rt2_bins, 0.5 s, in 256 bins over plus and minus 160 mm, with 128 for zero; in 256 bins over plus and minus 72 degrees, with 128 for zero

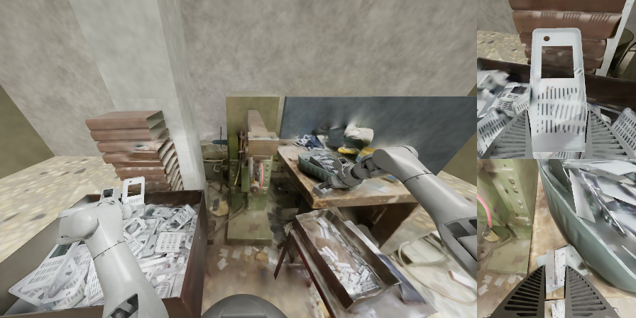R 648 -480 858, 56 2 -83, 5 -100 0, 32. L 512 552 852, 70 29 -66, 33 -94 -6, 94. Base. Camera 42 24 1405, 86 -1 -50, -1 -100 0

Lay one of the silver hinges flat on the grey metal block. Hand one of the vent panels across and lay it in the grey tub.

0 128 128 136 128 127 128 150 131 94 141 134 127 115 91 128 128 128
